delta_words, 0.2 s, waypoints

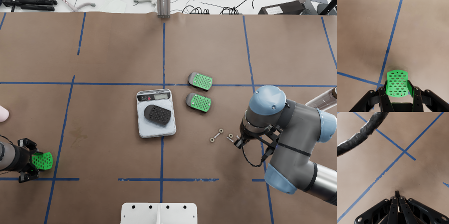R 299 755 148, 14 98 -15, -73 0 -68, 2. L -457 745 68, 0 100 0, -26 0 97, 60. Camera 786, 1 94 33, 100 -1 0

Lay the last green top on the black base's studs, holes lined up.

R right 9 down 11 ccw 15 close 1 L right 92 up 19 away 42 ccw 29 close 10
